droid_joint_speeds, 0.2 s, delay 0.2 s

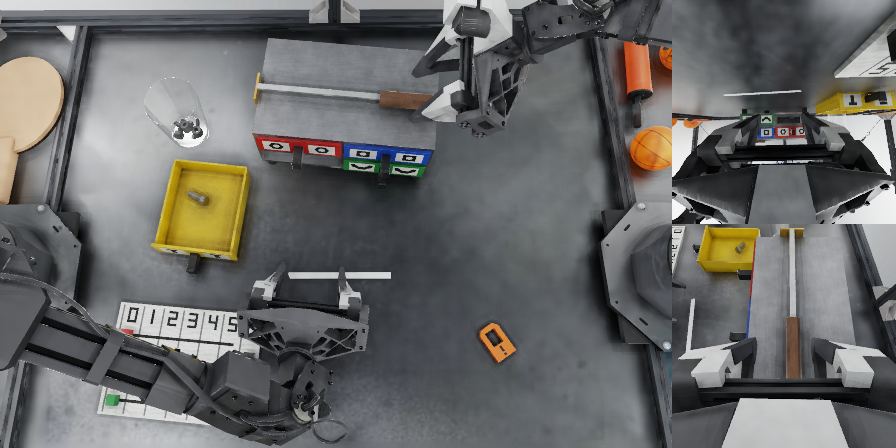R joints -40 -7 34 41 33 -63, 200 -98 157, 7 67 -74, 100 -10 0, 55. L joints -23 32 6 50 79 51, -4 36 48, 79 -7 -61, 10 99 1, 70. Camera -127 -1 688, 29 1 -96, 0 -100 -1

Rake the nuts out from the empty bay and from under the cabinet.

[0.00, 0.00, 0.00, 0.00, 0.01, 0.00, 0.33, -0.01, 0.01, 0.00, -0.01, 0.01, 0.00, 0.13]
